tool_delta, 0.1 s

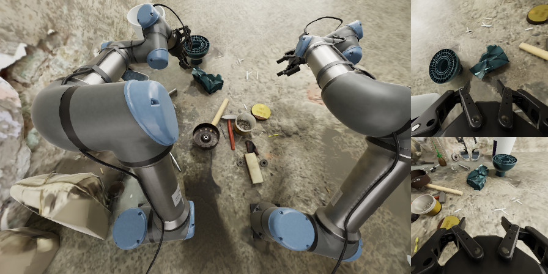R 386 601 663, -70 71 12, 17 0 99, 88. L -95 574 690, 35 87 34, 23 27 -93, 67. Camera 769, 0 92 40, 100 0 0

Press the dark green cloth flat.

R500500500500500500500 L514508507507491500499
